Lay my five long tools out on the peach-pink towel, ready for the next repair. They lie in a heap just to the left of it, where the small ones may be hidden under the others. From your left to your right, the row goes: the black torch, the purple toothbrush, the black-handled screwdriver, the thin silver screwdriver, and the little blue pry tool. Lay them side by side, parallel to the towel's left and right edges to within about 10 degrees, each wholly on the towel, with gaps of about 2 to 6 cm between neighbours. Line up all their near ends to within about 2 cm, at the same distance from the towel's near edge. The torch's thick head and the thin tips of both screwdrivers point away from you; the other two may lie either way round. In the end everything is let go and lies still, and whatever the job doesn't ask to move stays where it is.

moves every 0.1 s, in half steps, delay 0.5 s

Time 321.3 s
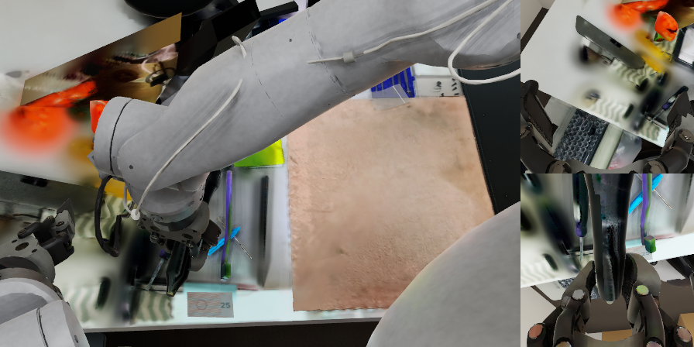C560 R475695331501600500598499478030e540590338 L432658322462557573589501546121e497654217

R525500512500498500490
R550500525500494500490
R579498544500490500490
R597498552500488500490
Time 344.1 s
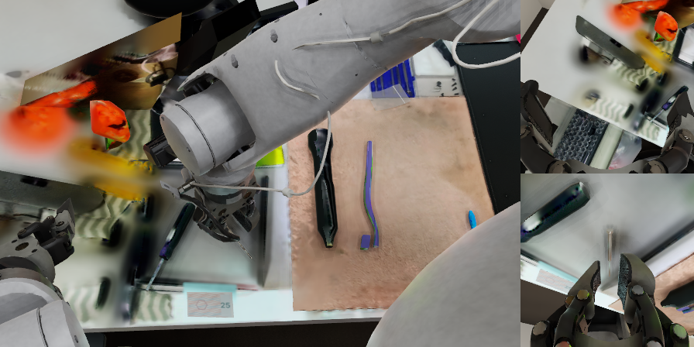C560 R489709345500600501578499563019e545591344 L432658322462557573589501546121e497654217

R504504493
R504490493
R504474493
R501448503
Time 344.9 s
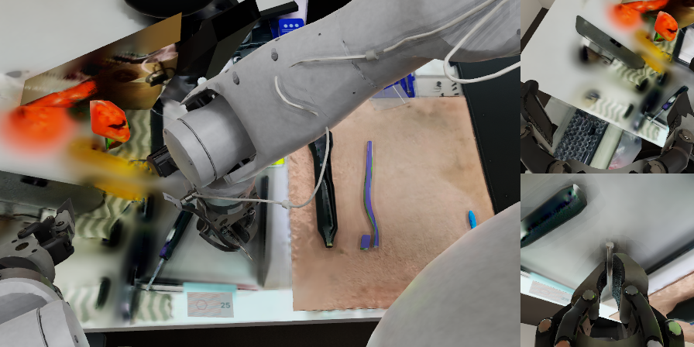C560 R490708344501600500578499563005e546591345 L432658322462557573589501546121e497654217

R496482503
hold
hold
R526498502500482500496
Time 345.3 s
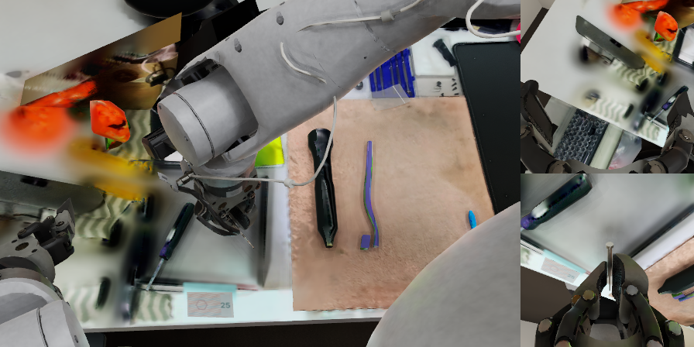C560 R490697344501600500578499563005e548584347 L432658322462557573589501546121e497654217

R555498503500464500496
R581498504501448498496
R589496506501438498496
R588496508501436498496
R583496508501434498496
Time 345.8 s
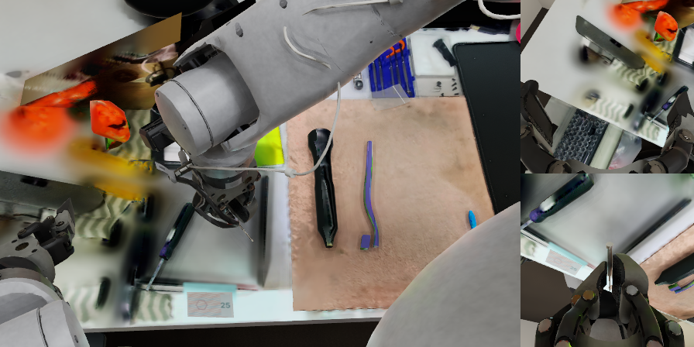C560 R490695344500600500574500568005e549579348 L432658322462557573589501546121e497654217

R577496507501434498496
R573498505501434498496
R571498506502434501496
R571498506500434500496e501460480
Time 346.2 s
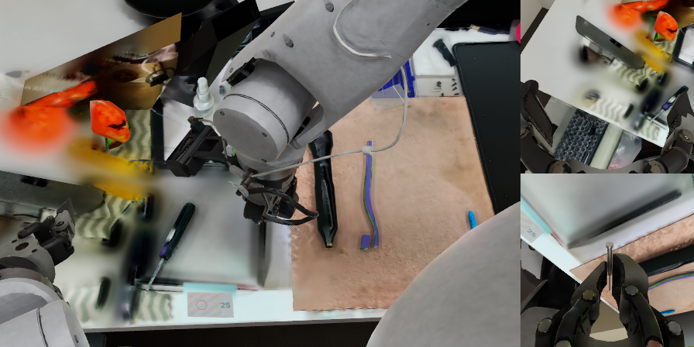C560 R507695345500600500538500593005e554571350 L432658322462557573589501546121e497654217

R572498504501434498496e495464478
R570498508504434497496
R571498502501434498496
R568498502501434498496
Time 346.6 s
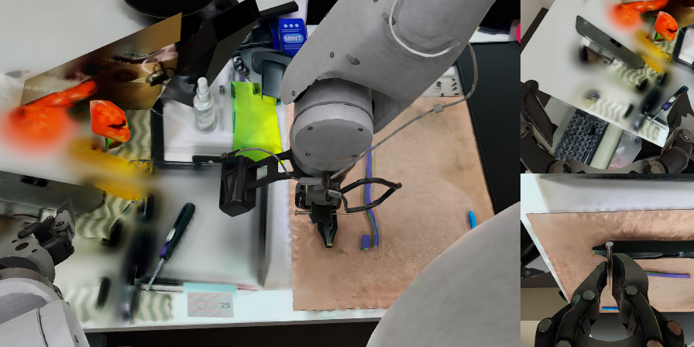C560 R523695346499600500481500598005e557562349 L432658322462557573589501546121e497654217

R572498502501434498496
R572498502500432500496
R580500502501434498496
R581502502501434498496
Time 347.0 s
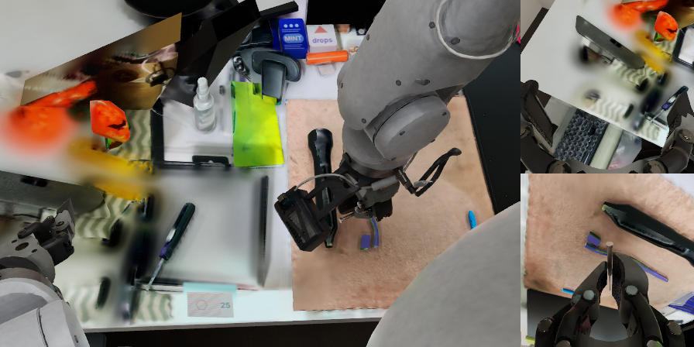C560 R537695347499600500436499576005e557556346 L432658322462557573589501546121e497654217

R580524500501434498496
R580546502501436498496
R556564494498458495496e483570525
R531572495498482495496e495576533
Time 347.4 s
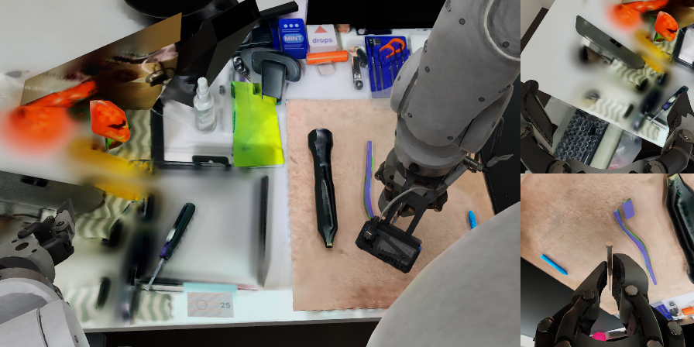C560 R549695347498600500409498541005e556555344 L432658322462557573589501546121e497654217

R504556496497494501496
R503534495
R498516499500498500514
R498508499502500501513
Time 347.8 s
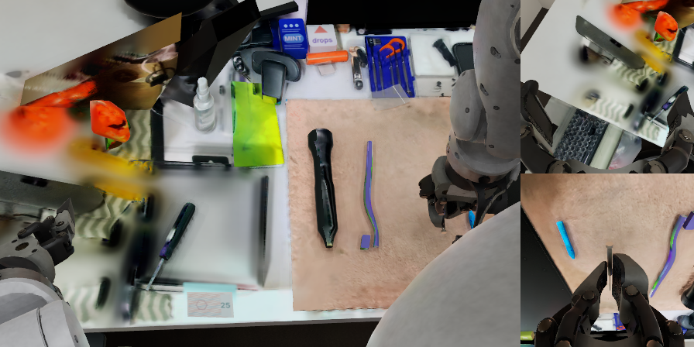C560 R563704348500600501400500498005e553562345 L432658322462557573589501546121e497654217

R498502499501500503510e513502513
R499502497e513500513
hold
R497500496
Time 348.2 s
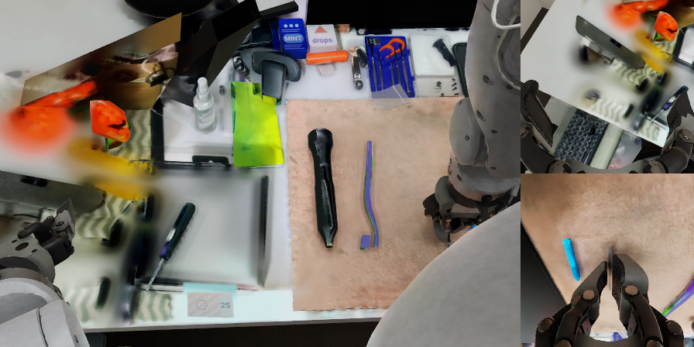C560 R564710348500600500400500496007e552569348 L432658322462557573589501546121e497654217

hold
hold
hold
hold
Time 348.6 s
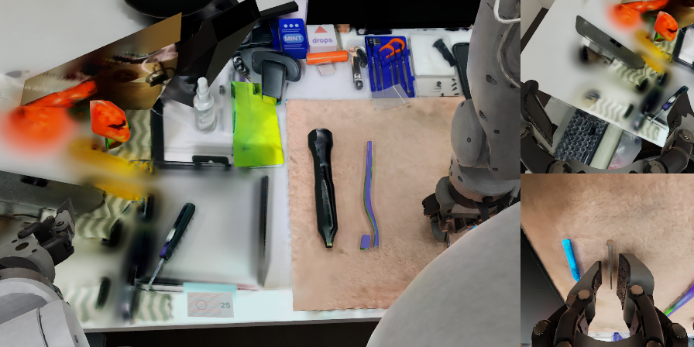C560 R564711348499600501400499496016e553570349 L432658322462557573589501546121e497654217

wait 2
R500472500
R497444501
R469422505500504500500
R437412505502508501500
R397444505504510506508
R374480502503512508508
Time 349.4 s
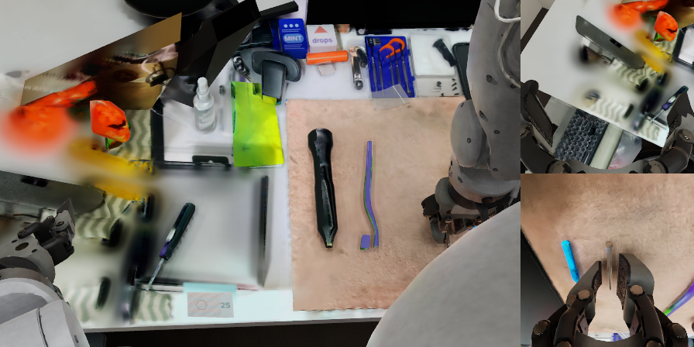C560 R564709347499600500400499496016e554566348 L432658322462557573589501546121e497654217

R362498499501512507510
R363502497501514507507e486522502
R365504493501514507508e486530506
R365506493501516507505
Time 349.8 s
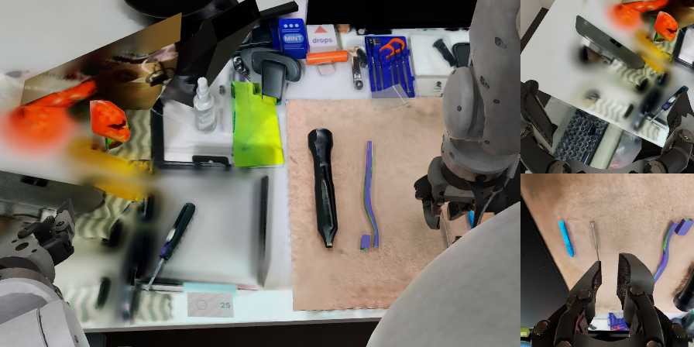C560 R553695347499600500400499503019e555555344 L432658322462557573589501546121e497654217

R365506493501516507500
R368506492501516507500
R367506494502516505500e473558500
R367506494502514505500e475570501
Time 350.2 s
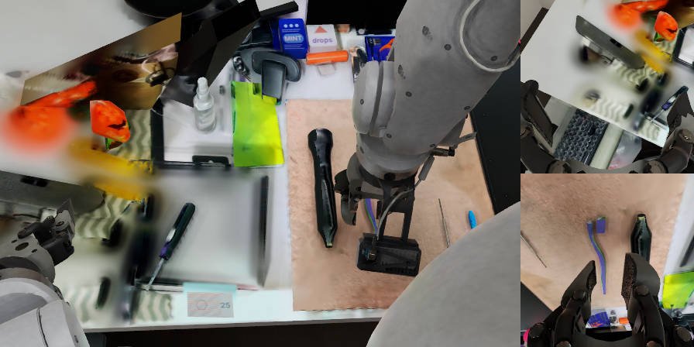C560 R526695346495600501401495514031e552557341 L432658322462557573589501546121e497654217

R368506488498514508500
R373508491499512506500
R397506491501508503500
R419506491501506503500e481570484
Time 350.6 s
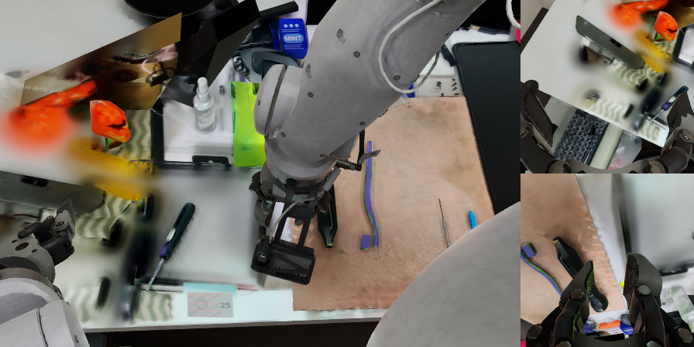C560 R500696345492600503404491526033e546566339 L432658322462557573589501546121e497654217

R456504494e496544498
R486504493
hold
hold
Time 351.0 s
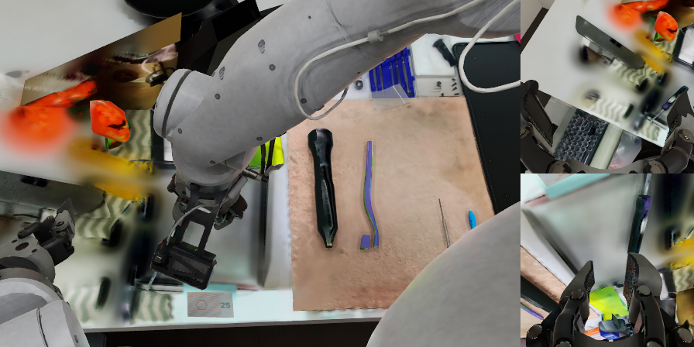C560 R476697344489599503407488535033e541579337 L432658322462557573589501546121e497654217

hold
hold
hold
hold
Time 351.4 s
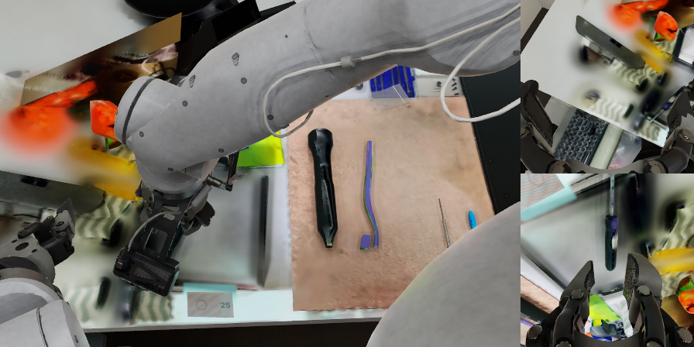C560 R470697343488599503407487536033e539587335 L432658322462557573589501546121e497654217

R497524510
R496550518
R497560510
R497558501
R497540496e506554496
R497528496e509540500
R496514494497502501467
R500506496500500500467
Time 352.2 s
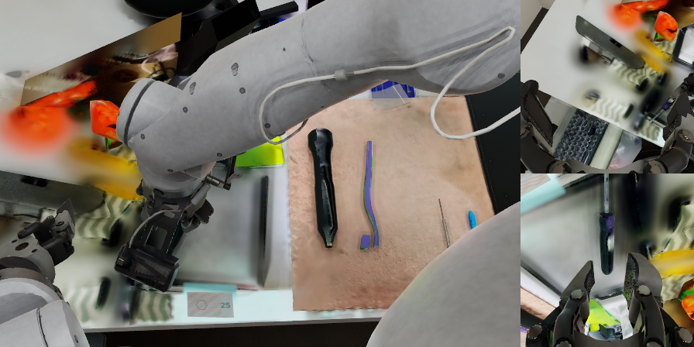C560 R469706346488599504408487536033e539594335 L432658322462557573589501546121e497654217

R499502497500500500480
R499500497500500500483
R500486496500500500483
R500472496500500500483
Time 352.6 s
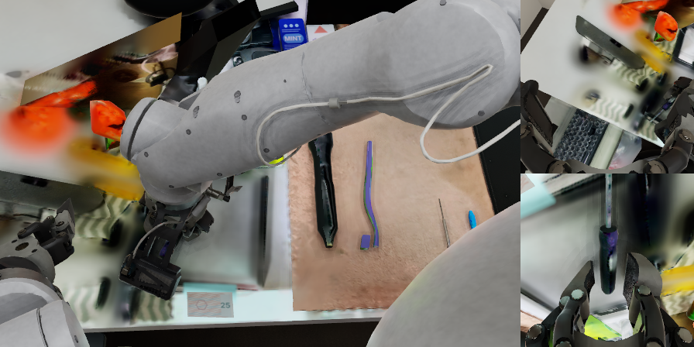C560 R469711346488599504407488536019e539601334 L432658322462557573589501546121e497654217

R496450503e511464528
R496438504e514456531
R496434500
R497436501
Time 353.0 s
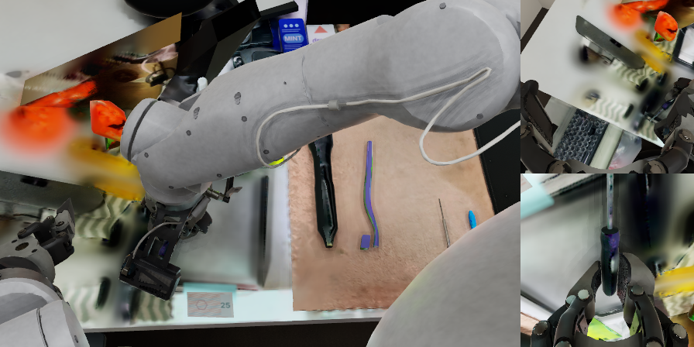C560 R470709345489599504407488536018e540599335 L432658322462557573589501546121e497654217

R498460504
R498484504
hold
hold
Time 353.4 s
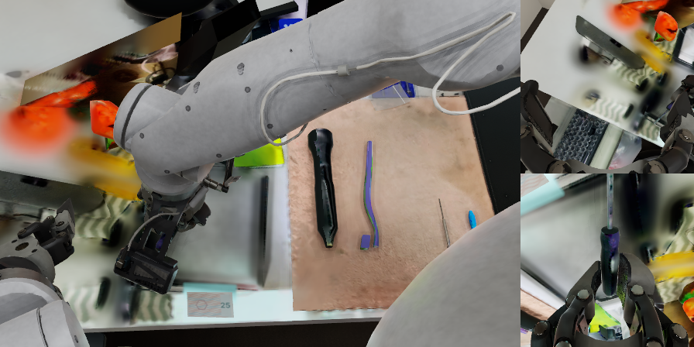C560 R469698345489599504407488536018e541593338 L432658322462557573589501546121e497654217

hold
R528498503500518500490
R555500505500534500490
R579500508499550497490
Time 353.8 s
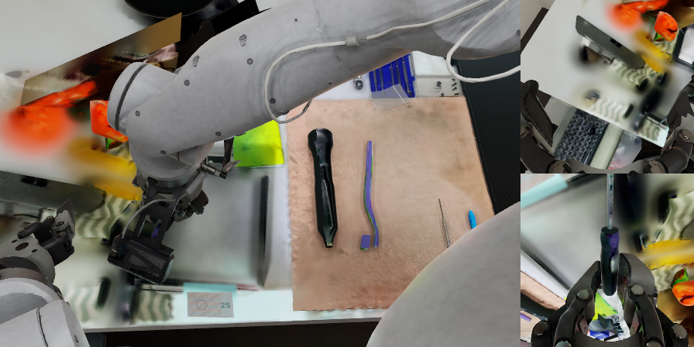C560 R469695346488599505407487536018e543588341 L432658322462557573589501546121e497654217

R585498509497562496490
R584498506497564496490
R580498506497566496490
R576498504496566498490
R571498506496566498490
R569498505496566498490
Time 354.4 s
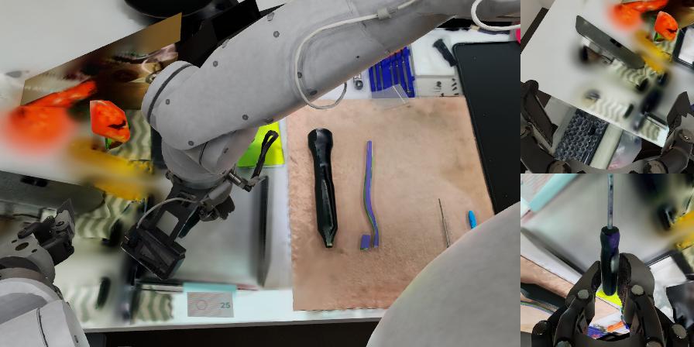C560 R483695347491599508427488567018e549583348 L432658322462557573589501546121e497654217

R567500504496566498490
R567500504496566500490e545492527
R565500503496566500490e549494527
R569500510496566498490
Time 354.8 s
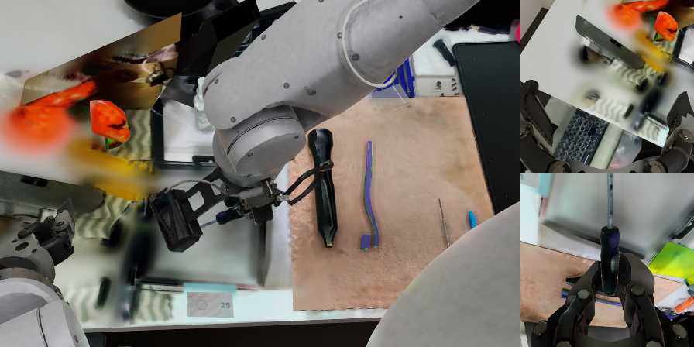C560 R499695348498600509468491594018e558581355 L432658322462557573589501546121e497654217

R566500506496566500490
R568502502495568502490
R569502501496568503490
R572502502496568503490e584516519
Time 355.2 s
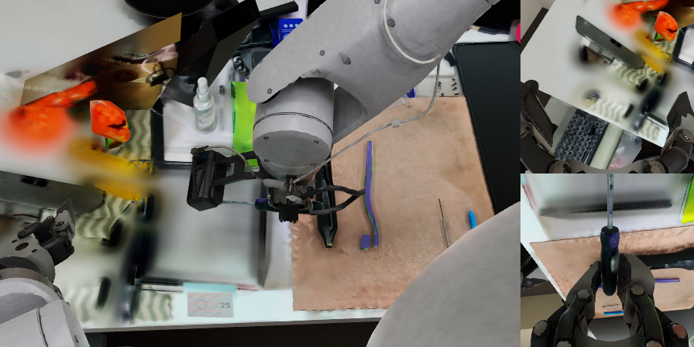C560 R513694348502600507518493598018e568581361 L432658322462557573589501546121e497654217

R572502500495568502490e587516514
R580502510497566501490
R582504505496568503490
R585524504497568501490e587514496
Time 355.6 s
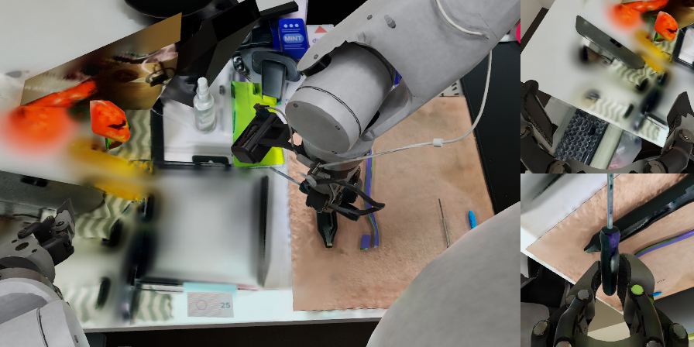C560 R526694349504600504563494577018e583584367 L432658322462557573589501546121e497654217

R581544507499564502490
R559564502498542499490
R535574497496522498490e488520501
R514554498498508499490e464500505
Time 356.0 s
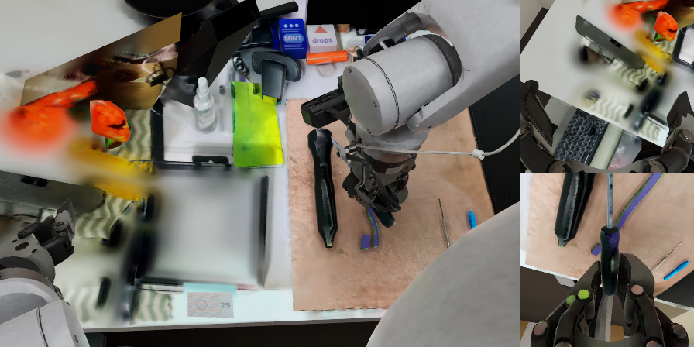C560 R541695349502600499593499536018e601588369 L432658322462557573589501546121e497654217

R510532503
R501514503503498499514
R504508500501500498513
R504504497501500498510e481486502
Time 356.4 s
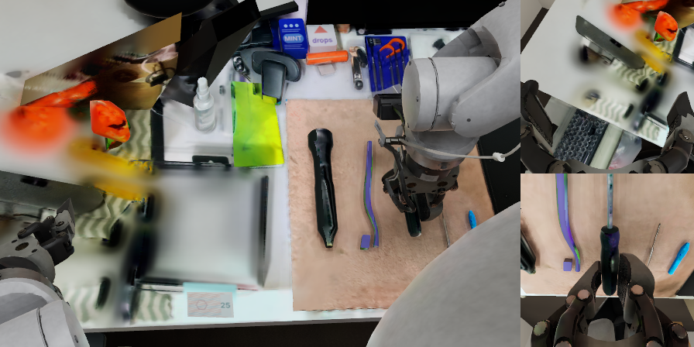C560 R552707350500600497600501504018e610593368 L432658322462557573589501546121e497654217

R503504499e481486502
R502500505
hold
hold
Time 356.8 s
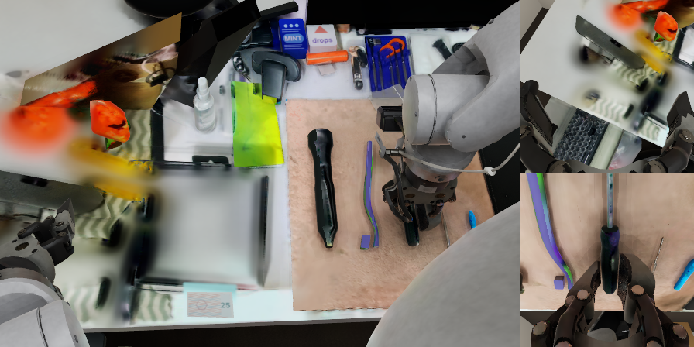C560 R552710350500600498600500503028e606592369 L432658322462557573589501546121e497654217

hold
hold
hold
hold
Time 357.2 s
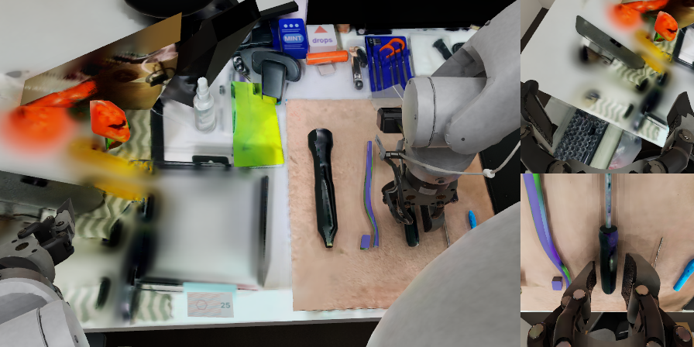C560 R552710350501600498600499504029e605591369 L432658322462557573589501546121e497654217

hold
R500476500
R500454500
R497422501499500502518
R496402503499500502518e516416495
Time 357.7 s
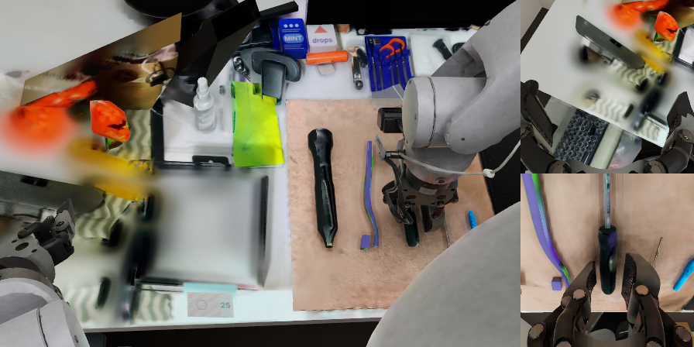C560 R552710350501600498600499504029e606590369 L432658322462557573589501546121e497654217

R488390514501500503540e511400487
R488386528504498500540
R479402547504498502540
R468418565503500504540e495432482
R468450569503502504533e471440486
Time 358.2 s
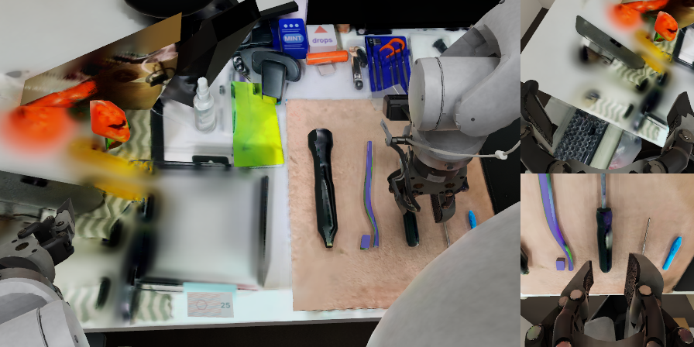C560 R553696349501600496600499503044e609582368 L432658322462557573589501546121e497654217

R473476567504500500519
R488494537503500499506
R496500512
Re492494498
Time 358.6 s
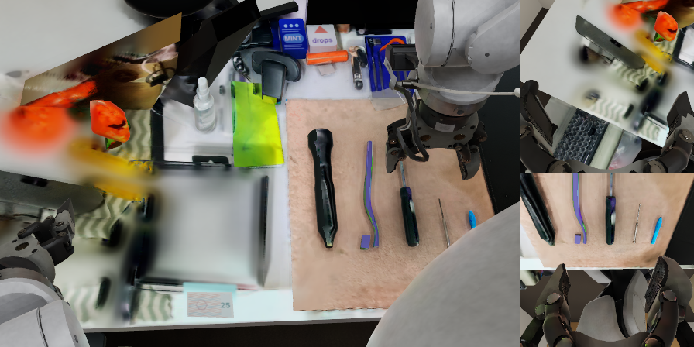C560 R548676358500600496600500504108e610567365 L432658322462557573589501546121e497654217

Re492494498
hold
hold
hold
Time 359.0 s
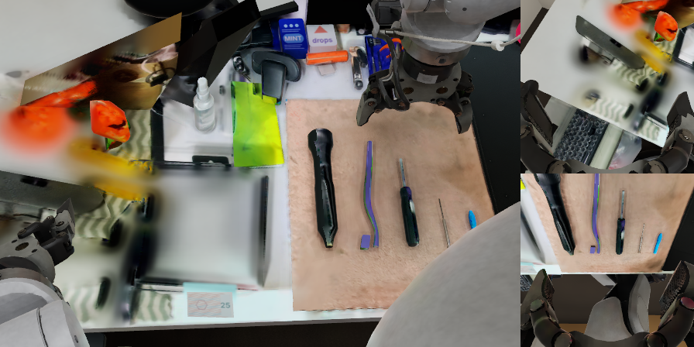C560 R546674365500600498600500504120e607562364 L432658322462557573589501546121e497654217

hold
hold
hold
hold
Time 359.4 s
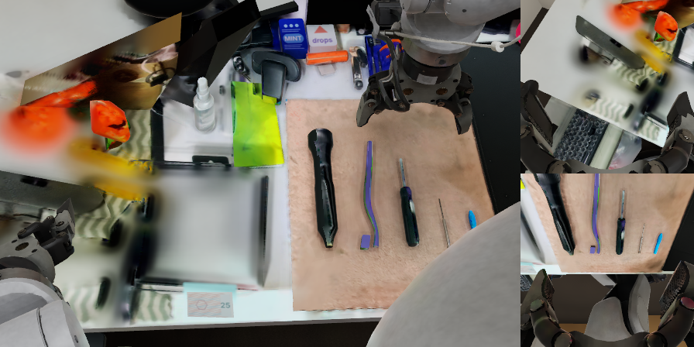C560 R546674365500600498600500504120e607561364 L432658322462557573589501546121e497654217

hold
hold
hold
hold
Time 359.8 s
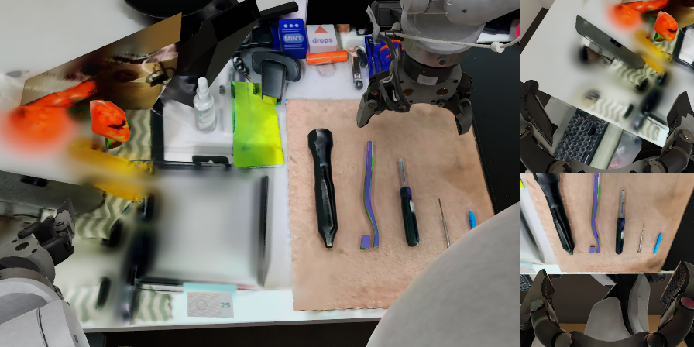C560 R546674365500600498600500504120e607561364 L432658322462557573589501546121e497654217

hold
hold
hold
hold
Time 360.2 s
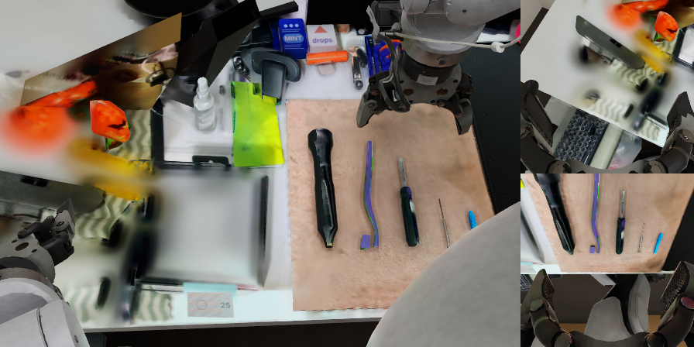C560 R546674365500600498600500504120e607561364 L432658322462557573589501546121e497654217

done
